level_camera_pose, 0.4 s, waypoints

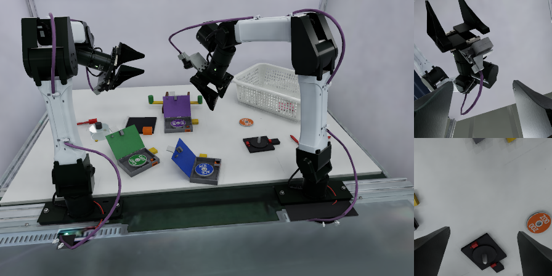R 29 461 906, -31 91 26, 43 -11 89, 78. L -212 352 930, 87 43 26, -10 -36 93, 72. Camera 607, 0 56 83, 100 0 0
R507615476469591526543489589078 L447588483587543526490464593072

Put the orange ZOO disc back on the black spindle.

R531631494469594515538498592080 L447588483587543526490464593073
